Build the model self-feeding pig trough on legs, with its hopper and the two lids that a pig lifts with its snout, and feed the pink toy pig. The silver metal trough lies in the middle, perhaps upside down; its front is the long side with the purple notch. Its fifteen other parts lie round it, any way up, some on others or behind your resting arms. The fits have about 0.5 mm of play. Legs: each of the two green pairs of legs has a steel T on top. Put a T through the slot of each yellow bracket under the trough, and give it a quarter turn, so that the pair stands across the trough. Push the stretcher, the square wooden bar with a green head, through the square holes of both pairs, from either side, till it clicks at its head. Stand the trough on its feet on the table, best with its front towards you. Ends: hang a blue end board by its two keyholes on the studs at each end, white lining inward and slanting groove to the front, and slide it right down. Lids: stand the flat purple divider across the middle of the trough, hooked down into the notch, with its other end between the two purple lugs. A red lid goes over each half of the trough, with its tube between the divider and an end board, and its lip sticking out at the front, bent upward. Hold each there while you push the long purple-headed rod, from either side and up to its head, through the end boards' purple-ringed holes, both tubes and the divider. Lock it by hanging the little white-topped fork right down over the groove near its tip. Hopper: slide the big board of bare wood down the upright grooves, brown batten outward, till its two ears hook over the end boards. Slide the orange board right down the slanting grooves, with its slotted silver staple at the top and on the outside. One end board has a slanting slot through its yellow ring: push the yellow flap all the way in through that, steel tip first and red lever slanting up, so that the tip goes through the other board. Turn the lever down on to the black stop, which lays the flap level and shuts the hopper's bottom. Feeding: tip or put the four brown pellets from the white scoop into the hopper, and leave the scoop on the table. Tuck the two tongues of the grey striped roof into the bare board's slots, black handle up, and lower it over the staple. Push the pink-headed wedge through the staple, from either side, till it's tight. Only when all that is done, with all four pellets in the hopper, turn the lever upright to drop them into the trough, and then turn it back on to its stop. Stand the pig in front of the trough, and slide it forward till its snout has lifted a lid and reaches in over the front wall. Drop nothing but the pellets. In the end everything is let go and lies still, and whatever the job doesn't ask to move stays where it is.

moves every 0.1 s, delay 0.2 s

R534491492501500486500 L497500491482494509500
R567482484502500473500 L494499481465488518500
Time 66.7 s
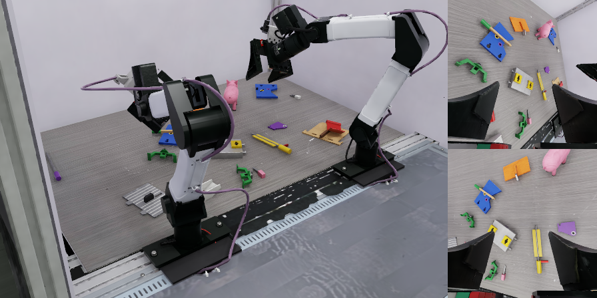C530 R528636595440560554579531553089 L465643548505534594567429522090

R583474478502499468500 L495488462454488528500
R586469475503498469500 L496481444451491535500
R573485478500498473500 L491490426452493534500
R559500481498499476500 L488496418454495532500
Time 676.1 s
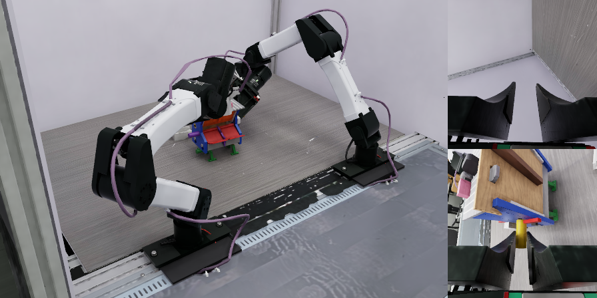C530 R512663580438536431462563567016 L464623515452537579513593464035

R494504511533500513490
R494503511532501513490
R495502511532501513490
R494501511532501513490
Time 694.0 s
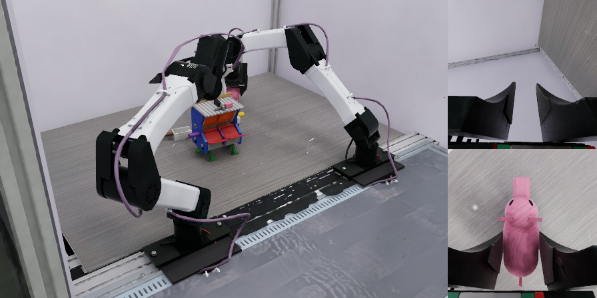C530 R511669650510572569599497489051 L457605509446531579521595477035

R489406486516504518490 L473529461501486500500
R493394477517503519490 L483539474498491501500
R495381469518503522490 L494532490496497502500
R497382464517502523490 L499518498497500501500
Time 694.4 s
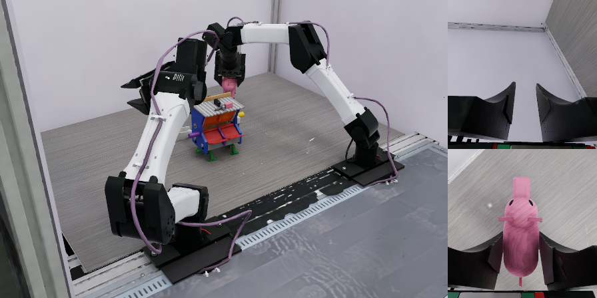C530 R507656646504569572599505489051 L445608493433526570527596490035

R499393457514501523490 L501507503
R501406451511500522490 L502505504
R503420441507497521490 L502505504
R503425434505495522490 L502505504
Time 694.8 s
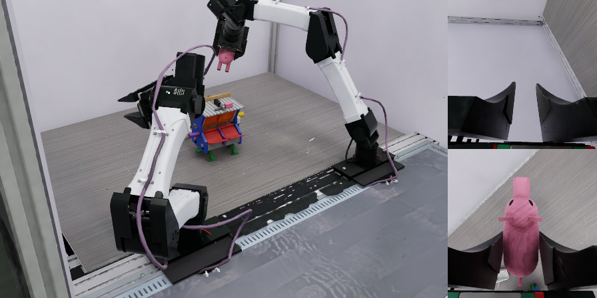C530 R504626633489560579596526494051 L445611492432526569527596490035

R506433427503493521490 L501505503
R508437423501492522490 L501504503
R511449419498490520490 L501502503
R513460417496489518490 L501500502
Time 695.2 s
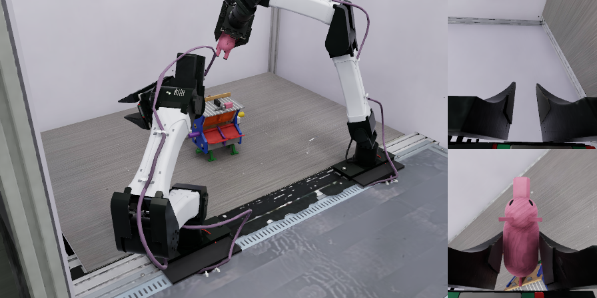C530 R504610612474556579592539503052 L445613492432527569527596488035

R515475415493487515490
R515487413491486512490
R517502415490485508490
R517511416489484505490
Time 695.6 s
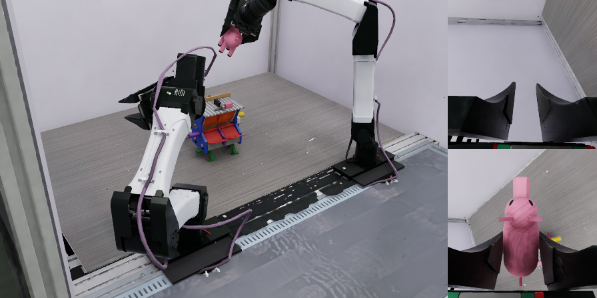C530 R508603586457556571586548514052 L445613493432527569526596488035

R518523421490484501490
R517530425490485499490
R514542431492486495490
R511552434494487492490
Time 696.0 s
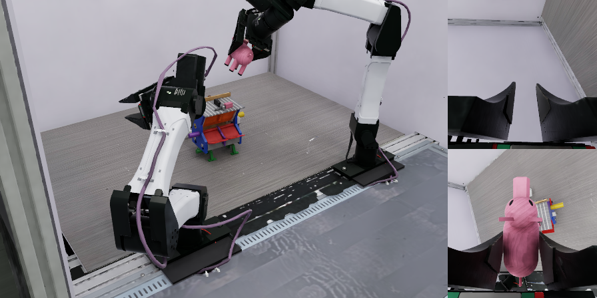C530 R513611560448563557585546526052 L445613493433527569526596488035

R505556442497489491490
R500556447500491493490
R494561456504493492490
R491566461506495491490
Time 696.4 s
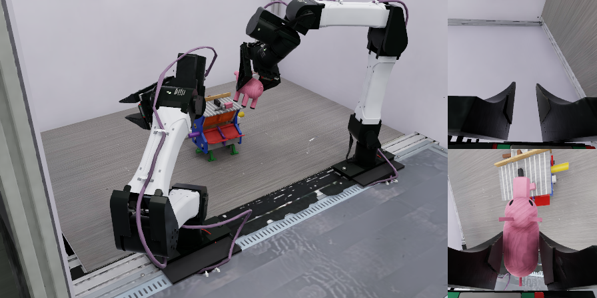C530 R517629541450573547586533539052 L445613493433527569526596488035

R487567472510497492490
R485565481512498493490
R485554491513499496490
R484544497513498497490
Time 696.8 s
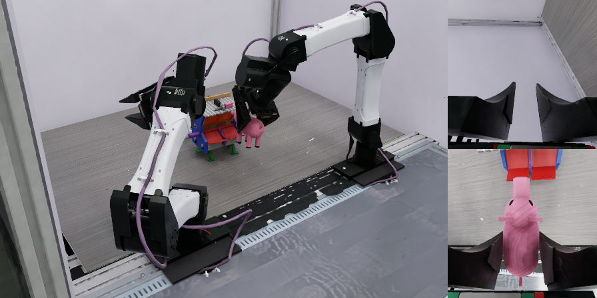C530 R516653529461578548587513548052 L445613493433527569526596488035

R485534501511499500490
R486529503510499501490
R485519508507501503490
R484511512504502505490
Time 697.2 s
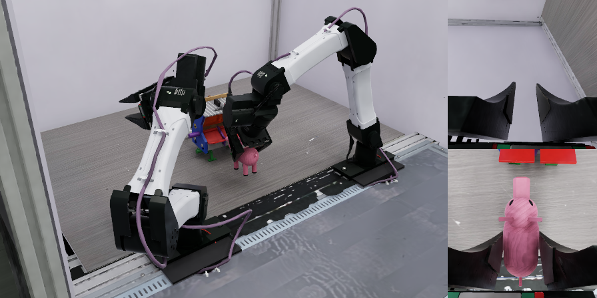C530 R513669527468577555586501550052 L445613493433527569526596488035

R487502512502502506490
R490496511502502506490
R494495510503501505490
R497496508503501504490
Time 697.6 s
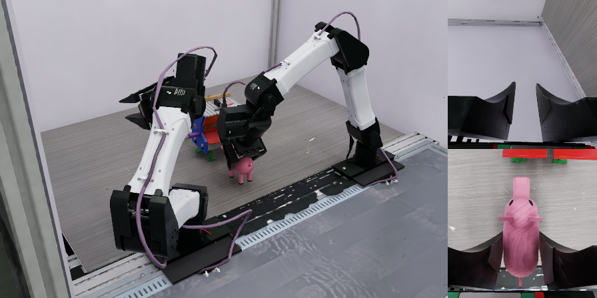C530 R510673527467577555587501550052 L445613493433527569526596488035

R497496507503501504490
R498496507503501504490
R498495507503501503490
R498494506503501503490
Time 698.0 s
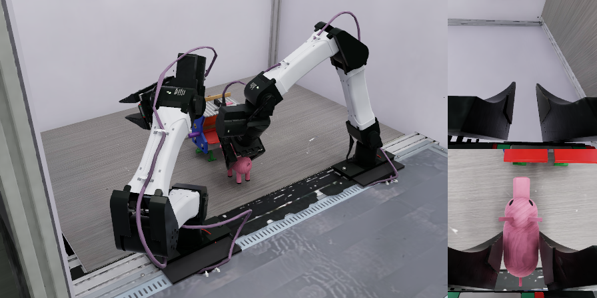C530 R509673528467576555587502550052 L445613493433527569526596488035

R498493504502500503490
R498494503
R499495501
R499494500
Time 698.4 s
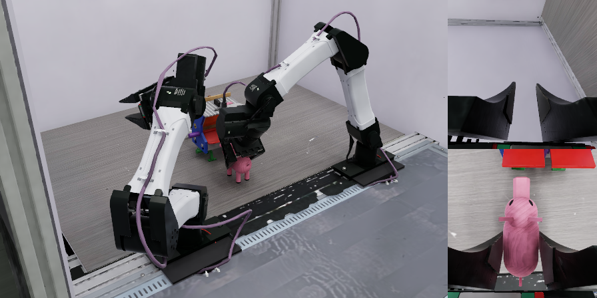C530 R509673529466574558587502549052 L445613493433527569526596488035

R499495499
R500497499
hold
hold
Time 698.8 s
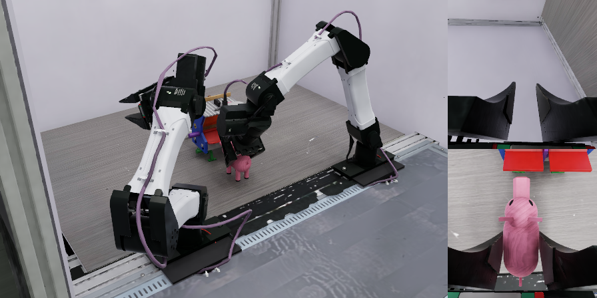C530 R509672529465574558587503549052 L445613493433527569526596488035

hold
R499504500
R497507500500501500490
R497507500
R498510501
R498513502
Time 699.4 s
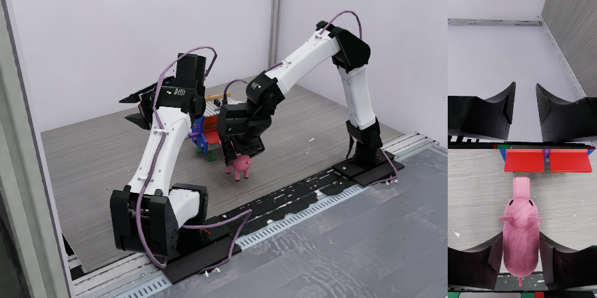C530 R509671529464574557587504549052 L445613493433527569526596488035

R499513502
R500514504501501498490
R500514506502501497490
R501513505502500497490
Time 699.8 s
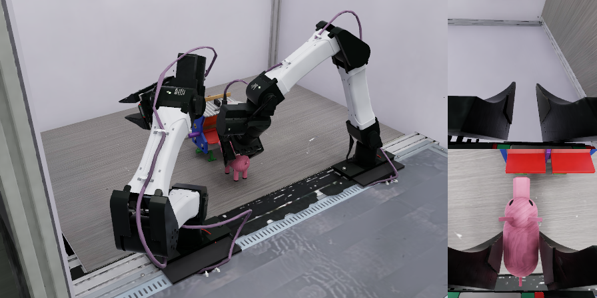C530 R508672530463573557587505549052 L445613493433527569526596488035

R501513504502500497490
R502513502502500497490
R502512501501500497490
R502512501501500497490
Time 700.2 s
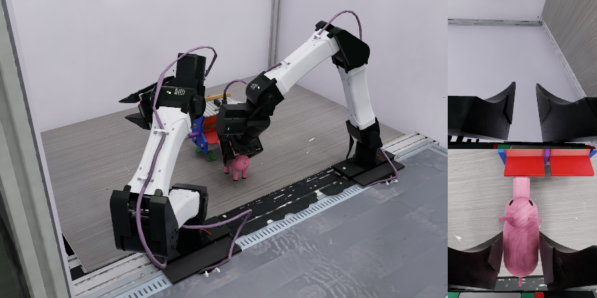C530 R508672531463573558587505549052 L445613493433527569526596488035

R502512501501500497490
R502511501501500497490
R502510501501500497490
R501505501
hold
